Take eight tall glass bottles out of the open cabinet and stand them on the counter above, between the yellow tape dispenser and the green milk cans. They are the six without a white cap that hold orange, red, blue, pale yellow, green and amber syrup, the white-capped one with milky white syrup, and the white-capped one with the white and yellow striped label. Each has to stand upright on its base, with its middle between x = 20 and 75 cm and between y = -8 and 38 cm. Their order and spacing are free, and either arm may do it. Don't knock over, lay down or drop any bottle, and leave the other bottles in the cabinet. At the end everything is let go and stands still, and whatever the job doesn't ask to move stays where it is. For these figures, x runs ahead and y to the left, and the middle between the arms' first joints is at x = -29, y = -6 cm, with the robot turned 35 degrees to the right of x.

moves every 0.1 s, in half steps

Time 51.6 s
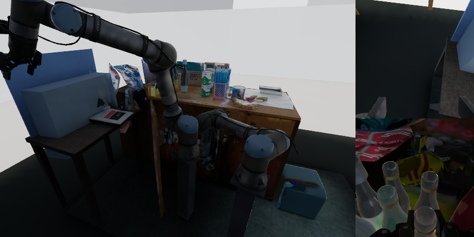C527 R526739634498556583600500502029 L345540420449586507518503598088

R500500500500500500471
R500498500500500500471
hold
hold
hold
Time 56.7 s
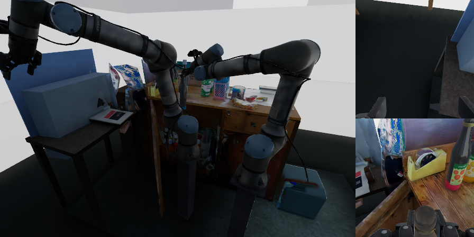C527 R510568553440557556569502572028 L345540420449586507518503598088

R473396558
R482424580501504502490
R489442594
R498470619504504499490
R502480632503504497490
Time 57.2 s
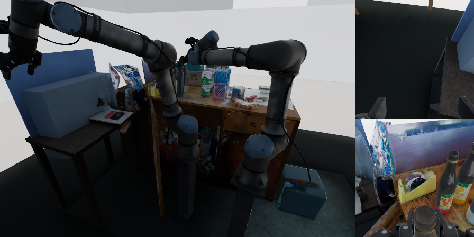C527 R506551571441556557571503571028 L345540420449586507518503598088

R505500642503506497490
R506504639503506497490
R506518626
R507522616
R506528595500502500490
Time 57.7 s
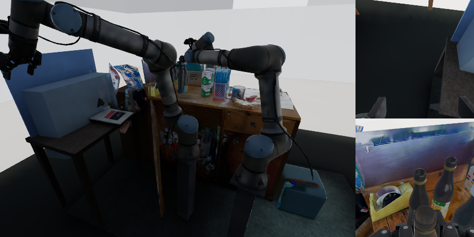C527 R508553602444556561573500568028 L345540420449586507518503598088

R507526584
R504532549
R503536528
R500530506
R500524506
